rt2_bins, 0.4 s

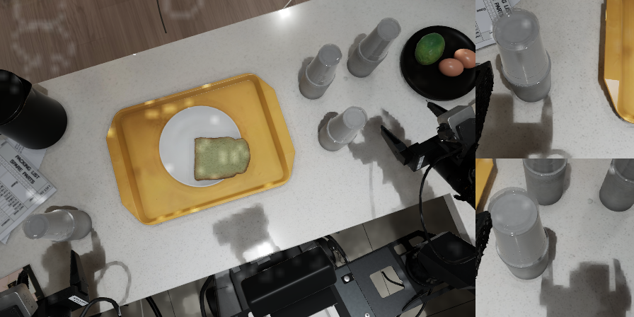R 275 -321 254, 88 4 -48, 5 -100 1, 91. L 293 343 265, 87 0 -50, 0 -100 0, 80. Camera 239 30 865, 16 -7 -99, -40 -92 0

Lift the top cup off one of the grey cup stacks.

0 135 152 127 128 132 157 26 160 145 118 130 143 139 54
